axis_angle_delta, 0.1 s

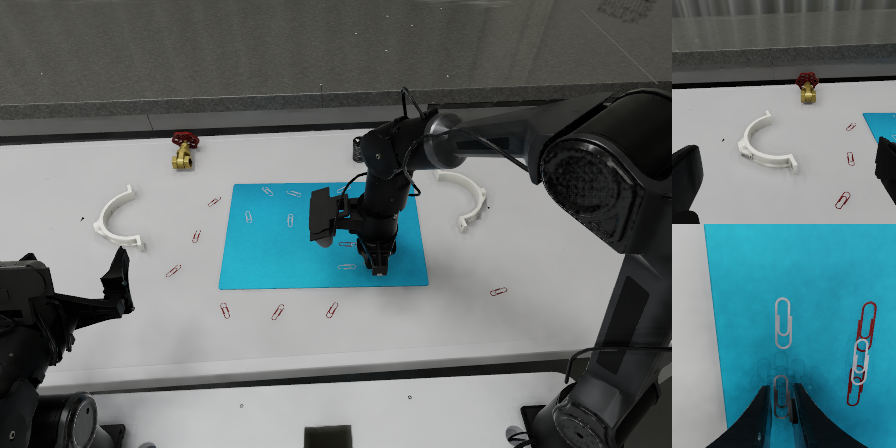R 261 -77 25, -1 -1 -100, 100 -3 -1, 9. L 181 295 150, 98 4 -19, 3 -100 -4, 100. Camera -148 -5 596, 64 -2 -76, -4 -100 0

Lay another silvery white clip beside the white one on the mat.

right position: 0.2 0.1 -0.8; rotation: 0.59 0.79 -0.14 0.2; gripper: 0.0
left position: 0.0 0.0 0.0
